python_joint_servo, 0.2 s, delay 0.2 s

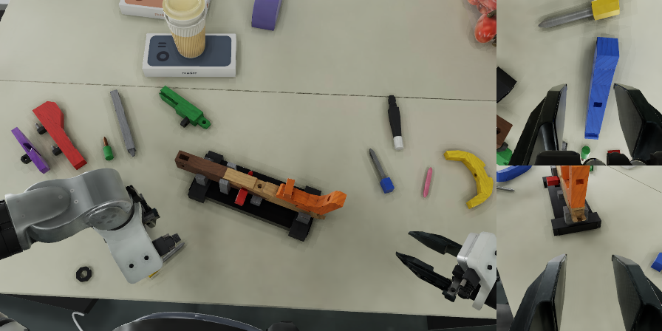R joints -38 -91 93 16 90 -52 59, 231 -223 102, 44 84 -33, 89 -47 -1, 31. L joints -65 86 -71 -33 10 -1 -70, 206 171 65, 5 -1 -100, -59 80 -4, 35. Camera 62 -18 683, 41 6 -91, 14 -99 0
right.servo_j([-0.662, -1.590, 1.629, 0.279, 1.564, -0.902, 1.029])
right.gripper.move(0.031)
left.servo_j([-1.126, 1.493, -1.240, -0.580, 0.172, -0.019, -1.224])
left.gripper.move(0.035)

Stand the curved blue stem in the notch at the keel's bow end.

right.gripper.move(0.032)
left.servo_j([-1.081, 1.513, -1.284, -0.666, 0.335, 0.059, -1.209])
